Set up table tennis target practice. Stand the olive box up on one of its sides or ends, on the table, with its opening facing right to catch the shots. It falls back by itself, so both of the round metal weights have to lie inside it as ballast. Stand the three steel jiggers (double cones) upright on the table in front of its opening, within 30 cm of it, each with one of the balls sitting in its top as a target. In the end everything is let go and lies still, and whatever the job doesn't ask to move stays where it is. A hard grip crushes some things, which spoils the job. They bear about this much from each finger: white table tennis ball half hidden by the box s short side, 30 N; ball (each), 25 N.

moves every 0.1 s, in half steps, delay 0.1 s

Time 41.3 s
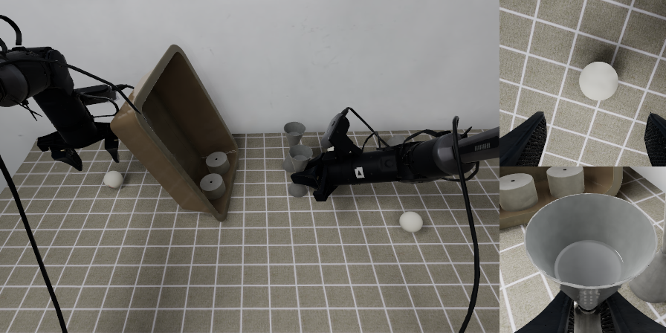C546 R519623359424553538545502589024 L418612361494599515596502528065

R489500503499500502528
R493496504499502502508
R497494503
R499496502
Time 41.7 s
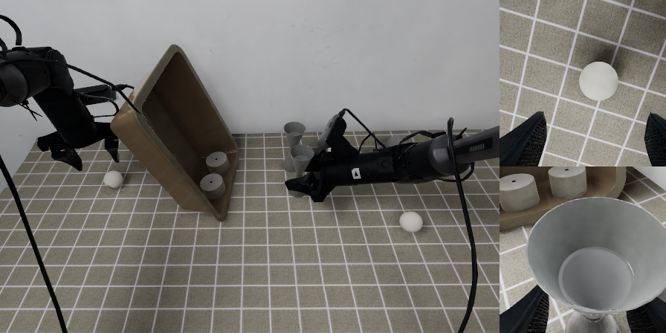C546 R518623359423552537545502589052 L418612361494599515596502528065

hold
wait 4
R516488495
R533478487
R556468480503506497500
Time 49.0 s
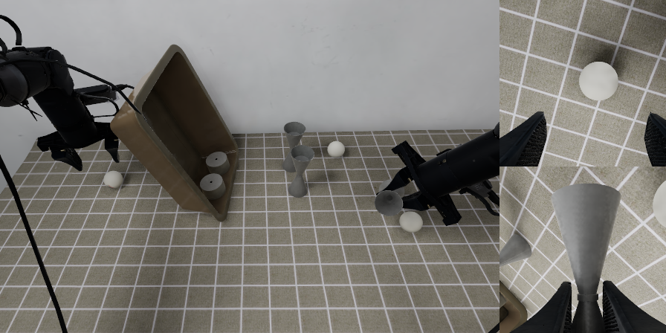C546 R553612333448583522541546421020 L418612361494599515596502528065

R381484485444542560490
R374486503440538561490
R368484521438536561490
R374486537441530555490
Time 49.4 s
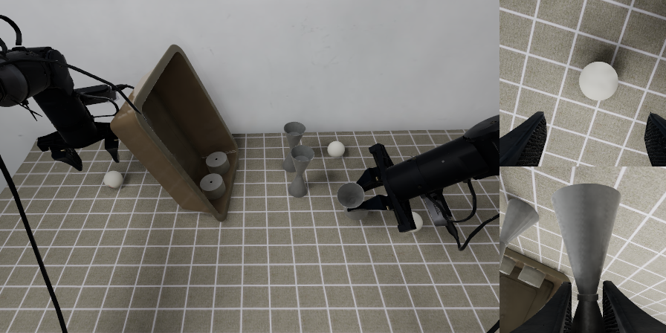C546 R534611333430570514508527404020 L418612361494599515596502528065

R381492541446526553490
R404508535458518542490
R425520527467514534490
R454526513480506523490
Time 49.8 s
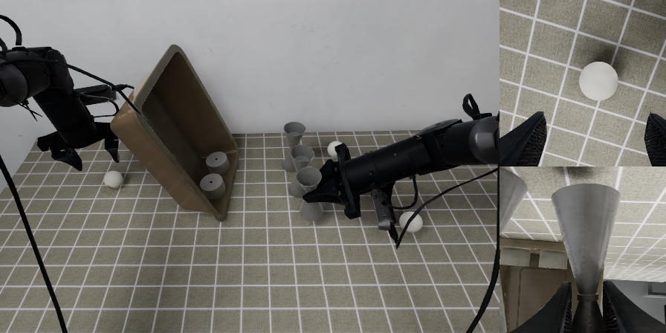C546 R519614340418556509491503400020 L418612361494599515596502528065

R474526505489502515490
R484516499497498511490
R488508498500496508490
R490508497498496506490
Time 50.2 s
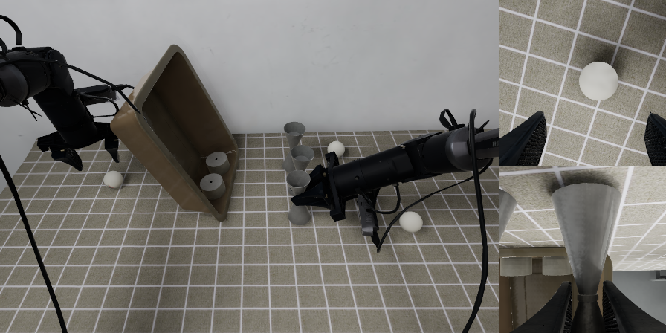C546 R517618341416553509489499401020 L418612361494599515596502528065

R493506496496498505490
R493506496496498505490
R493508496
R493508496496498505532
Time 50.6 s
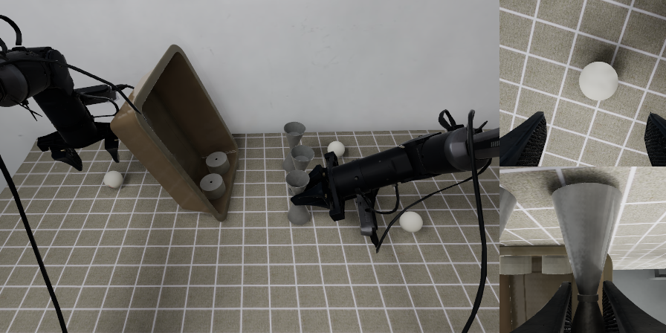C546 R516618342415552509489499401020 L418612361494599515596502528065

R495506494497498503532
R495506494498498501525
R495496496499498502506
R496492499
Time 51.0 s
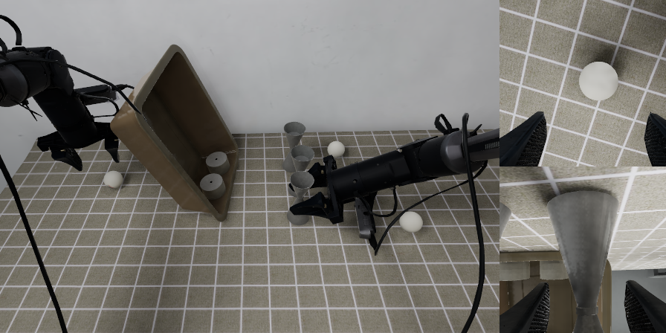C546 R516620341415552508489498401051 L418612361494599515596502528065

R498492499
R498494499
R500494500
R500496500
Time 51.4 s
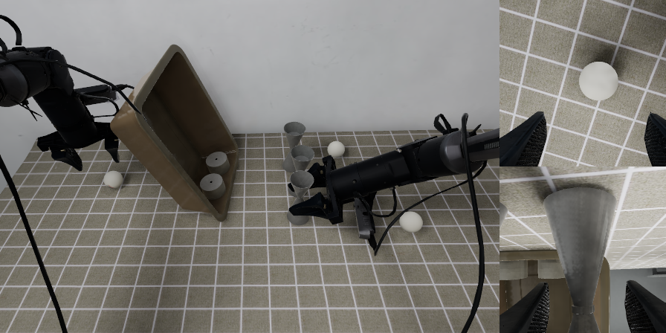C546 R516619341415552507490497401051 L418612361494599515596502528065

R499496502
R499496502
hold
hold
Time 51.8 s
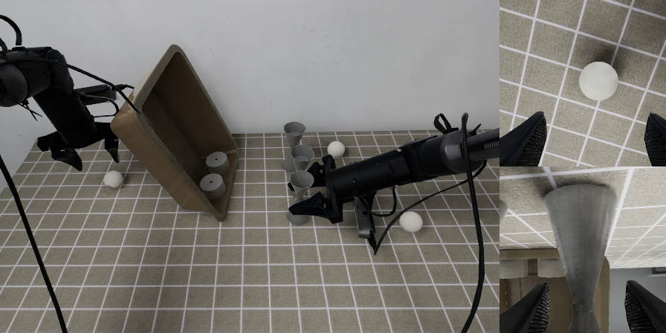C546 R515619341414551507490498401051 L418612361494599515596502528065

hold
R517488499
R534478498
R553470489503496497500
R570470484504492493500
R572484470510480482500
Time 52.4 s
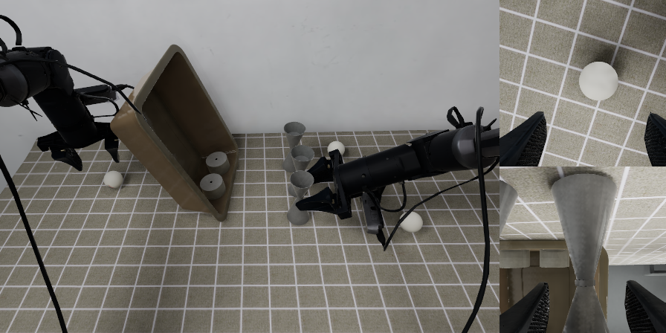C546 R521614341414551507492501400051 L418612361494599515596502528065

R572498457515468471500
R571514451525454459508
R573522451531444453508
R583524460535438446508
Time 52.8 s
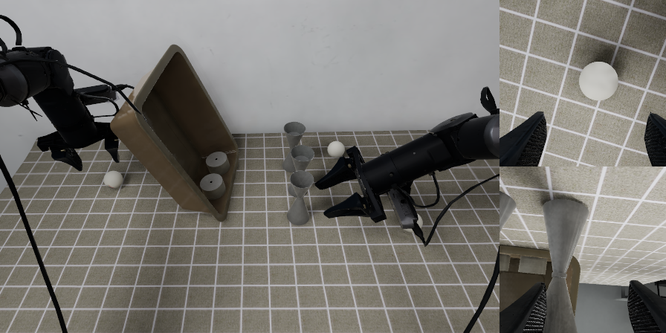C546 R531614333425566495516511402058 L418612361494599515596502528065

R593522470536436444505
R604516481536434442506
R610510489537434440500
R619500501535436440500
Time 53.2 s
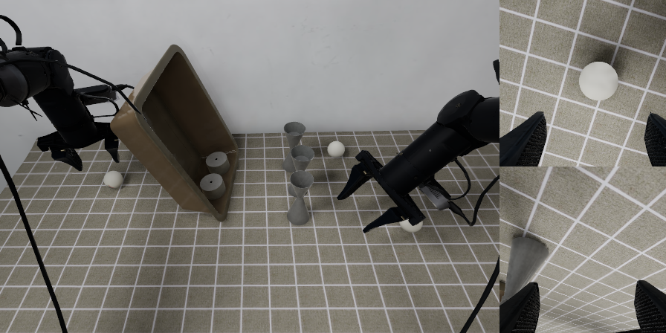C546 R546617329451586488553518417066 L418612361494599515596502528065

R624492511534438437500
R619482520531442440500
R612474524528446444500
R589474523522458454500
